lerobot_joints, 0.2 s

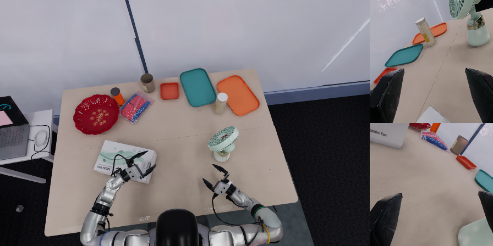R joints -19 -85 61 -7 27 -46 -13, 255 -137 98, 69 71 -12, 67 -56 50, 78. L joints -16 73 -15 -12 -45 -14 -30, 308 119 193, 57 -81 -11, -76 -48 -44, 64. Camera 73 -32 1076, 41 0 -91, -4 -100 -1
{"right_j1.pos": -18.7, "right_j2.pos": -84.5, "right_j3.pos": 61.4, "right_j4.pos": -6.6, "right_j5.pos": 27.0, "right_j6.pos": -46.4, "right_j7.pos": -12.8, "right_grip.pos": 96, "left_j1.pos": -15.9, "left_j2.pos": 72.8, "left_j3.pos": -15.0, "left_j4.pos": -11.9, "left_j5.pos": -45.2, "left_j6.pos": -14.3, "left_j7.pos": -30.2, "left_grip.pos": 79}

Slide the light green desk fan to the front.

{"right_j1.pos": -16.3, "right_j2.pos": -81.8, "right_j3.pos": 64.3, "right_j4.pos": 6.2, "right_j5.pos": 46.2, "right_j6.pos": -58.4, "right_j7.pos": 0.1, "right_grip.pos": 97, "left_j1.pos": -16.2, "left_j2.pos": 73.2, "left_j3.pos": -14.3, "left_j4.pos": -12.4, "left_j5.pos": -45.6, "left_j6.pos": -15.0, "left_j7.pos": -30.2, "left_grip.pos": 80}
